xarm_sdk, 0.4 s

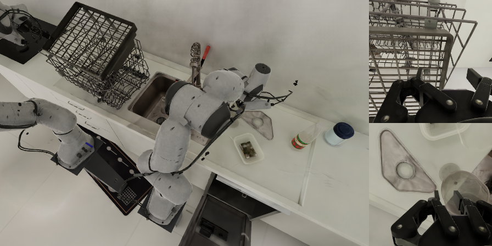R 597 -475 394, 8 1 -100, -51 86 -3, 36. L 352 653 638, 49 2 -87, 0 100 2, 89. Camera -160 -481 1370, 45 24 -86, 47 -88 0
right.set_servo_cartesian([597.1, -475.0, 393.9, -178.2, 4.6, -149.3])
right.set_gripper_position(342)
left.set_servo_cartesian([351.9, 653.0, 638.1, 178.8, 29.5, 179.4])
left.set_gripper_position(850)

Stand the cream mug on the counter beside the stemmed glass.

right.set_servo_cartesian([576.7, -463.9, 492.2, -177.4, 3.8, -151.3])
right.set_gripper_position(339)
